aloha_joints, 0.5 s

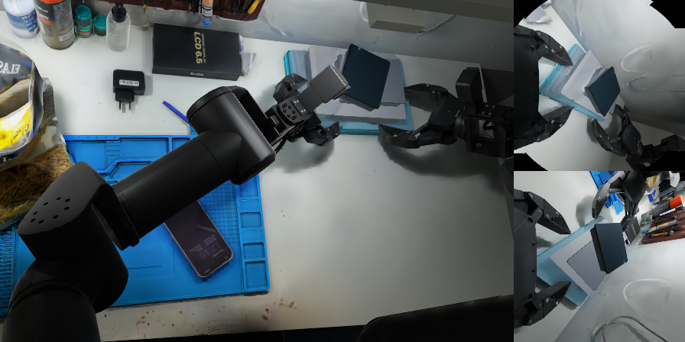R joints -22 -59 32 -80 -32 18 44, 527 -339 43, 44 55 -71, 78 -63 0, 107. L joints -44 9 -65 -77 39 35 2, 520 -186 49, 47 -67 -58, -82 -57 0, 98. Camera 147 206 863, 26 -29 -92, -5 -96 29
[-0.764, 0.152, -1.140, -1.345, 0.684, 0.616, 0.035, 0.91, -0.381, -1.023, 0.560, -1.395, -0.558, 0.319, 0.765, 0.99]

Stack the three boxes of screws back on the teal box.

[-0.760, 0.223, -1.119, -1.498, 0.735, 0.696, 0.082, 0.96, -0.339, -1.102, 0.522, -1.459, -0.610, 0.326, 0.769, 1.00]
